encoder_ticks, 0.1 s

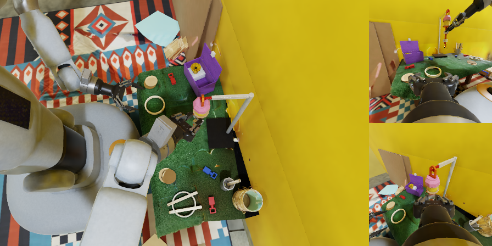R joints 8 38 -64 120 92 -22 35, 515 -6 220, 63 49 -60, 61 -79 -1, 28. L joints 67 -22 47 -112 -31 -34 -43, 320 190 31, 89 -34 -31, -36 -93 0, 99. Camera 422 -247 848, 7 34 -94, 98 -19 0
2141,2485,1322,3416,3099,1800,2447,28,2811,1803,2580,775,1693,1664,1560,99

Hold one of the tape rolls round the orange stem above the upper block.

2139,2488,1320,3414,3096,1800,2448,15,2811,1803,2580,775,1693,1664,1560,102
